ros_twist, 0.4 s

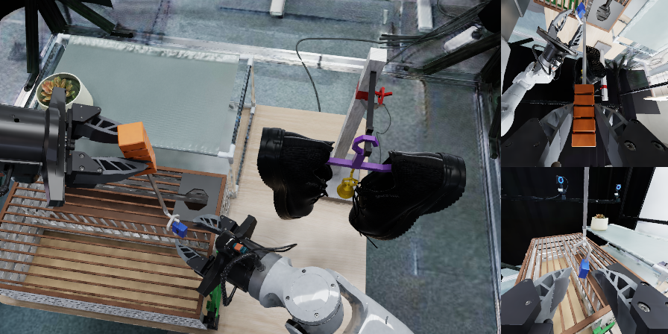R 295 171 229, 40 86 -31, 91 -42 -1, 43. L 315 209 481, 29 -81 -51, 94 34 0, 29. Camera 86 33 928, 45 7 -89, 15 -99 0

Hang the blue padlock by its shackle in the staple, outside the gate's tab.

right_twist: {linear: {x: 0.018, y: 0.025, z: -0.008}, angular: {x: 0.01, y: 0.00, z: 0.00}}
right_gripper: {position: 0.032}
left_twist: {linear: {x: 0.000, y: 0.000, z: 0.000}, angular: {x: 0.00, y: 0.00, z: 0.00}}
left_gripper: {position: 0.000}
